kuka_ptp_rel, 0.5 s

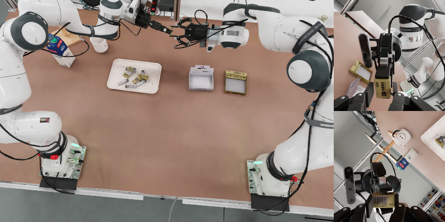R joints 14 28 19 -104 107 126 -1, 573 18 304, 9 99 -12, -72 -2 -70, 39. L joints 11 46 -44 -89 -59 117 75, 573 34 301, -30 -94 -15, -69 11 71, 35. Camera -210 -8 1085, 41 2 -91, 9 -100 2

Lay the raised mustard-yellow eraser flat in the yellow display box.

R: PTP_REL {A1 -1.79, A2 -4.13, A3 -1.21, A4 -3.70, A5 -5.06, A6 -0.59, A7 2.83}
R: GRIP(0.0)
L: PTP_REL {A1 1.52, A2 -2.69, A3 1.21, A4 -0.74, A5 2.35, A6 -1.17, A7 -0.45}
L: GRIP(41.5)
